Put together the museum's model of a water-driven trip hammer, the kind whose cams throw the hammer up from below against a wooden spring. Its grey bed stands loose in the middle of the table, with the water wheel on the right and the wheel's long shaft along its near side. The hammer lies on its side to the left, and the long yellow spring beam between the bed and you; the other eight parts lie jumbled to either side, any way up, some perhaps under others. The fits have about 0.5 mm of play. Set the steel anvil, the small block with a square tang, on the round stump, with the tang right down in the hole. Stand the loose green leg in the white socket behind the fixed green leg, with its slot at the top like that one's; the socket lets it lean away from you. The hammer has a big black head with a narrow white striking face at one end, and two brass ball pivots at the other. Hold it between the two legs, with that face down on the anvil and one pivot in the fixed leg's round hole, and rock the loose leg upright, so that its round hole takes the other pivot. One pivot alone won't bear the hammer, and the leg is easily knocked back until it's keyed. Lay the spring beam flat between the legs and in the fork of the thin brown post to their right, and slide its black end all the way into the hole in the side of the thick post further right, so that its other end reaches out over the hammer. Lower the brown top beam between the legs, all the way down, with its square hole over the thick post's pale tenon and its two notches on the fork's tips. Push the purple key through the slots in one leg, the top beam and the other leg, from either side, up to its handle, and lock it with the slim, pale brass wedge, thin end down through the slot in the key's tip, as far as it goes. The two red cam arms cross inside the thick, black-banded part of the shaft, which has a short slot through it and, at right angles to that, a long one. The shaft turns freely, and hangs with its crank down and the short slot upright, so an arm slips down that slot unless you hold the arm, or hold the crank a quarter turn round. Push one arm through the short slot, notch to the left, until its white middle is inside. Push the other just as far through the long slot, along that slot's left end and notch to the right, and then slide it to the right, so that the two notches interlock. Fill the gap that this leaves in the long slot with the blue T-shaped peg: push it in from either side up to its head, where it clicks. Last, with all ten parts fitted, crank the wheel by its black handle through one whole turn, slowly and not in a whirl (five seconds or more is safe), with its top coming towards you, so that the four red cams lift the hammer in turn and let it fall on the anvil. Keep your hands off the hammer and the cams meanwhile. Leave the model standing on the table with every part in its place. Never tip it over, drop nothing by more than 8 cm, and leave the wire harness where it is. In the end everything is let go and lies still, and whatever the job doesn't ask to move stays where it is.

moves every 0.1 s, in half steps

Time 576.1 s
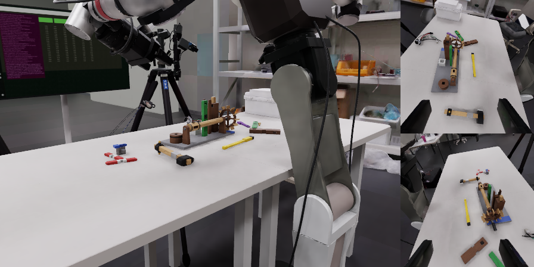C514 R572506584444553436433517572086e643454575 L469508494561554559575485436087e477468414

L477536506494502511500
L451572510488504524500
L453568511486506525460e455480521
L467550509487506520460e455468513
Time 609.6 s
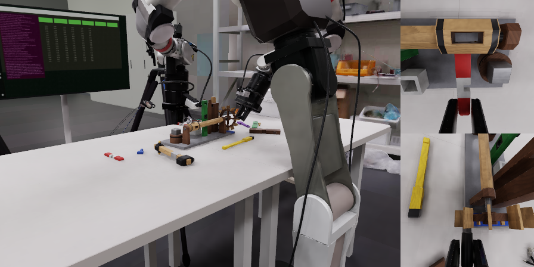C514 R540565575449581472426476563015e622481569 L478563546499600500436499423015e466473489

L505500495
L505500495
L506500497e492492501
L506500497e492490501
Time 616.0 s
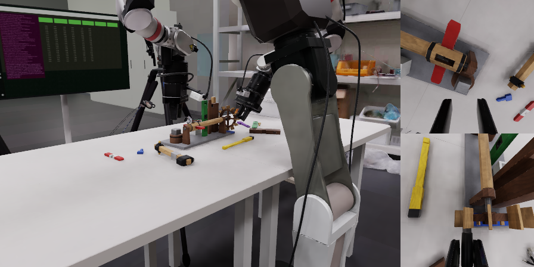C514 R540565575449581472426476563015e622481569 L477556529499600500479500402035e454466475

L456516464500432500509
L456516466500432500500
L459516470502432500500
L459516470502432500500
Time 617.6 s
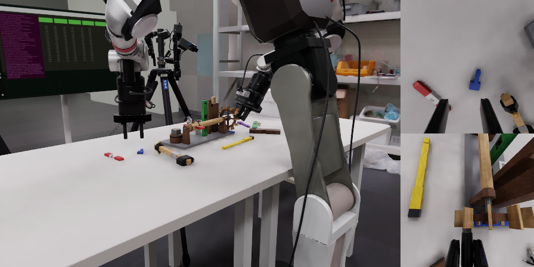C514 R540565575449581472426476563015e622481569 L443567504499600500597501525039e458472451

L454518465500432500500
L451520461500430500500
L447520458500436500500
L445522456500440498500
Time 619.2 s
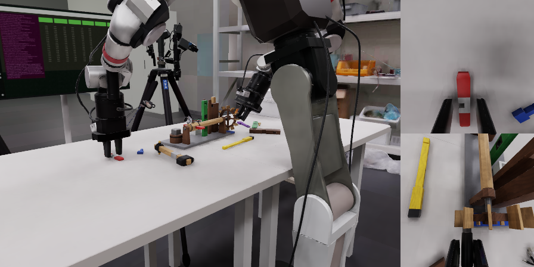C514 R540565575449581472426476563015e622481569 L430579494500600500567500574028e462477453

L500508500
hold
L500500502502500500479
L500502502502500500479
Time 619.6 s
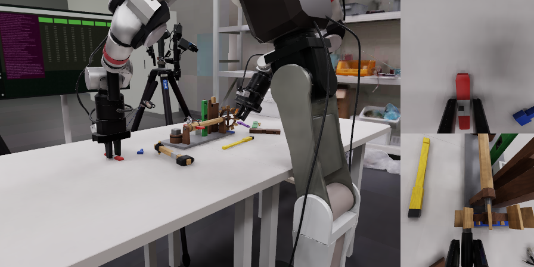C514 R540565575449581472426476563015e622481569 L430579494500600501567500574017e462477454

L500502500500500500489
L500500498500500500493
L500500498500500500493
L500500500500500500493
L500488500
L500476500
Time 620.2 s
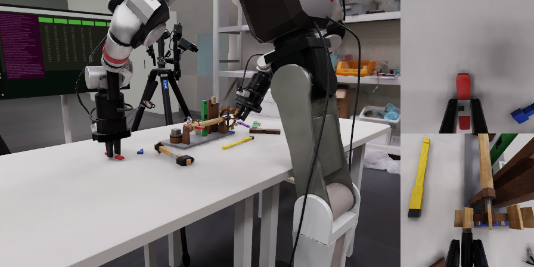C514 R540565575449581472426476563015e622481569 L430578494500600501567500574015e461476453

L498452498
L500434498
L498456500
L500488502
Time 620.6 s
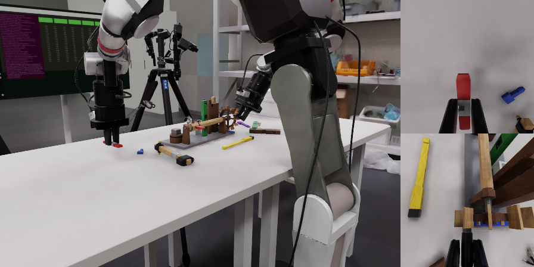C514 R540565575449581472426476563015e622481569 L430569494499600501567500574015e459472447

hold
hold
R502500500 L522504488516512485490
L543508477534526468490
L548510458534536474490
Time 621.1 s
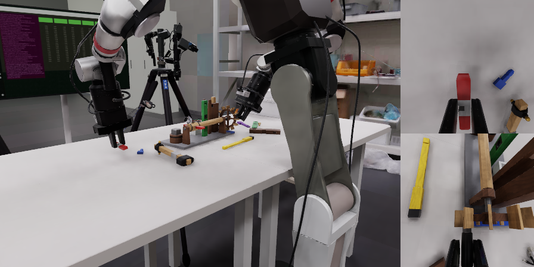C514 R540565575449581472426476563015e623481569 L436570492514598515576480561015e460472442

L546510460530544485490
L550510460507546507490
L545510463486542528490
L550512468477540532490
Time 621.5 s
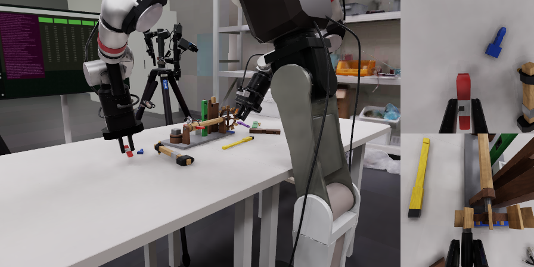C514 R540565575449581472426476563015e623481569 L445572484510599511593487535015e462470433

L546516471473532533490
L528526484483516519490
L516534500496506503490
L498526500
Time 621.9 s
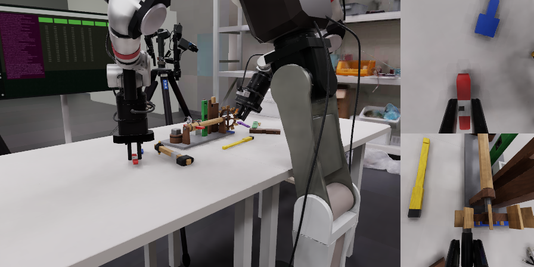C514 R540565575449581472426476563015e623481569 L450578481500600500597500525015e464473434

L498518502
L498508502
hold
hold
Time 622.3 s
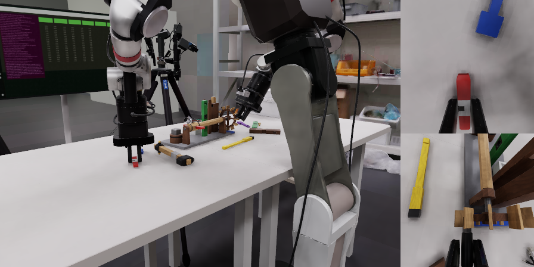C514 R540565575449581472426476563015e623481569 L450579481500600500597500526015e465474435

hold
L498500502500500500514
L498500502500500500512
L500500500500500500509
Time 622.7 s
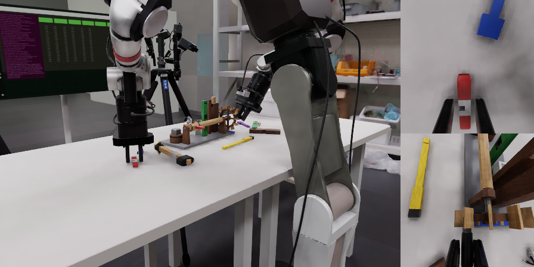C514 R540565575449581472426476563015e623481569 L449579481500600501597500525026e464473435

hold
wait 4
L500472500
L502442500
L500444498525500494500
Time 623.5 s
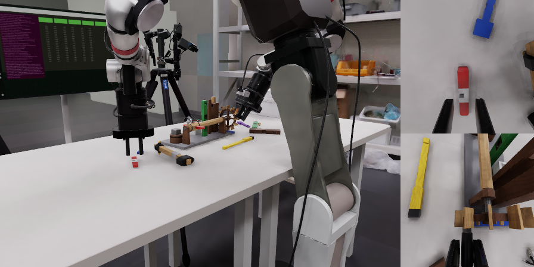C514 R540565575449581472426476563015e623481569 L450572482501600505597498525026e463469431

L501460496550500486500
L499474480554498485514
L501482484549498488514
L495492483530494495508
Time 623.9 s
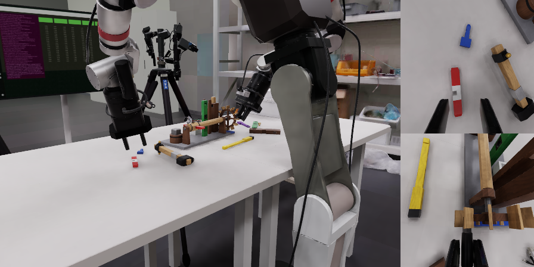C514 R540565575449581472426476563015e623481569 L451567480510591539596480520039e466461419

L498496490526494498500e546520469
L497496494531496501500
L500498488536494498500
L496496488532494499500
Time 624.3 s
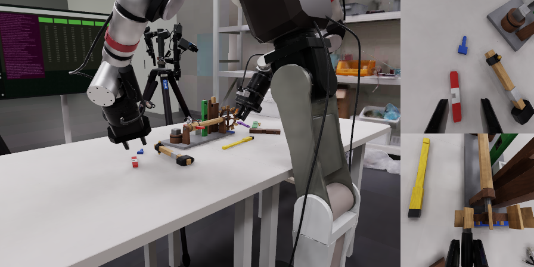C514 R540565575449581472426476563015e623481569 L451566479510580559596476516039e478468414

L496500485540488512500
L495502483548486523500
L503506479535486515500
L497520480523480529500
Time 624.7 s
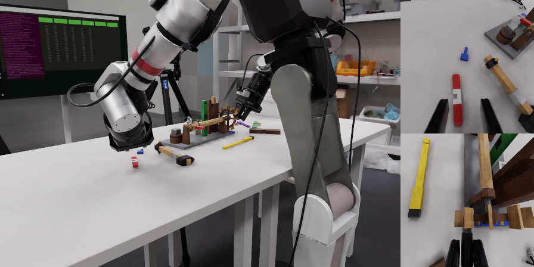C514 R540565575449581472426476563015e623481569 L451567477495561579598486517039e495479415

L495534483522476547500
L505530483512480526500
L497508496505490505500
L492496503
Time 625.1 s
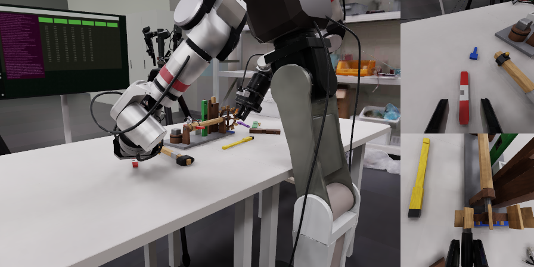C514 R540565575449581472426476563015e623481569 L451571474478553582597500526039e504485421

hold
hold
hold
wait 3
L500510500500500500488
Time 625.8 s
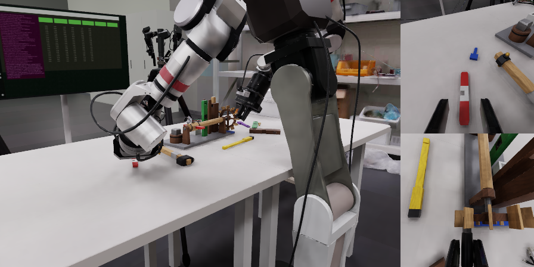C514 R540565575449581472426476563015e623481569 L451571475478553582597500526037e504486421

L500522500498502500488
L498528502498500500493
L498526502
L500520500
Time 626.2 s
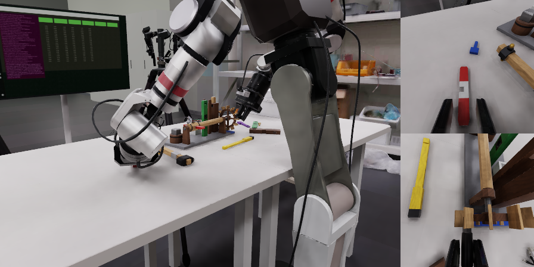C514 R540565575449581472426476563015e623481569 L451576475478553582597501526028e501488426

L498516500
L498508500
hold
L500500500500500500479
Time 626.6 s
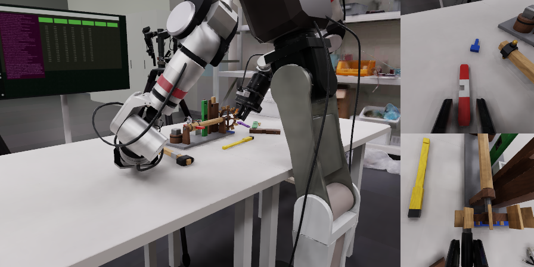C514 R540565575449581472426476563015e623481569 L451578475478553582597501526023e500489428

L500500500500500500479
L500500500500500500489
L500500500500500500493
L500500500500500500493
L500500500500500500493
L500488500
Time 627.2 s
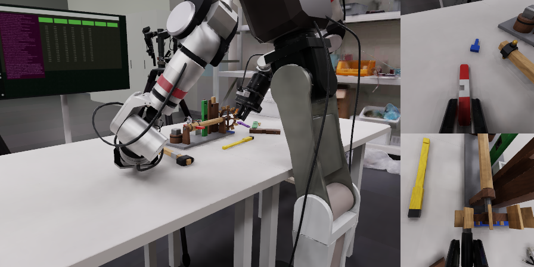C514 R540565575449581472426476563015e623481569 L451577475478553582597501526015e500489427

L500476500
L504454497
L503436495
L505458495
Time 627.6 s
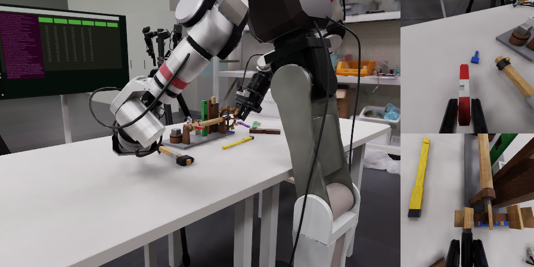C514 R540565575449581472426476563015e623481569 L450568475477553582596500526015e505484419

L505490495
L504502499
hold
hold
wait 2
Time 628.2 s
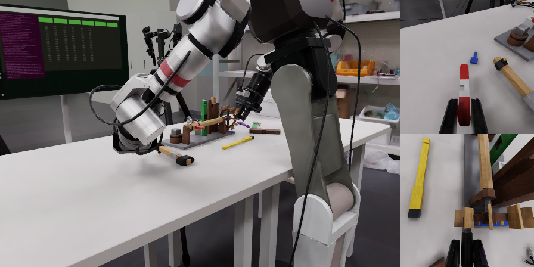C514 R540565575449581472426476563015e623481569 L451567475478553582597501526015e506482417

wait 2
R500498500 L516462522496516511490
R500494500 L529422546494532523490
R500494500 L542412560491544536490
R500494500 L546422564487548545490
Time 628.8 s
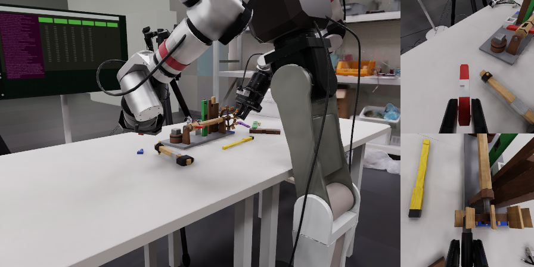C514 R540564575449581472426476563015e623481569 L457553484487555582598521502015e507476409

R500494500 L546436564485550547490
R500494500 L544446562487550549490
L542458558485548549490
L540464559483548549490
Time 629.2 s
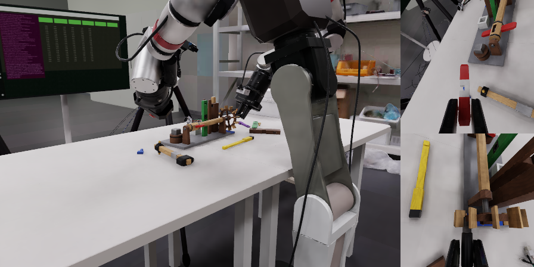C514 R540563575449581472426476563015e623481569 L465544496494562578579551466015e501468404

L539472553483546545490
L524482537490530530490
L522482539489532532490e518528513
L527482546480540544490
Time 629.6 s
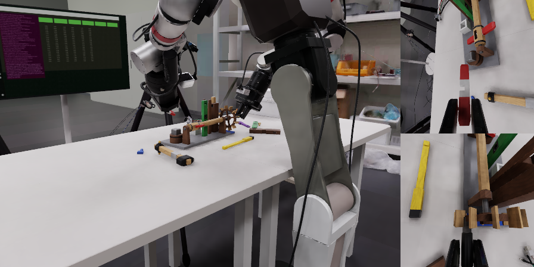C514 R540563575449581472426476563015e623481569 L472540504497570572550563441015e496469406

L527478556479544550490
L529482554477546546490
L531484554475546544490
L531486556473546545490
